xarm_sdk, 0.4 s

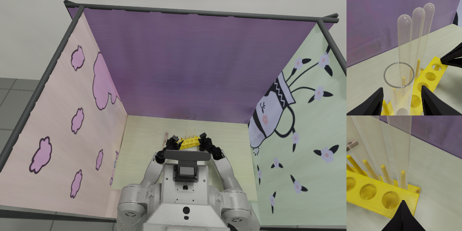R 477 -134 104, 68 47 -57, 57 -82 0, 0. L 452 14 159, 74 -58 -34, -61 -79 1, 45. Camera -85 48 1453, 49 1 -87, 4 -100 1
right.set_servo_cartesian([477.1, -133.7, 104.1, -179.8, -55.3, 34.5])
right.set_gripper_position(0)
left.set_servo_cartesian([451.9, 13.9, 159.2, 178.9, -70.0, -36.6])
left.set_gripper_position(429)

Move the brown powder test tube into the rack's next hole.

right.set_servo_cartesian([475.3, -135.6, 98.2, -180.1, -54.0, 34.4])
left.set_servo_cartesian([453.5, 13.9, 159.2, 179.0, -70.1, -36.0])
left.set_gripper_position(267)
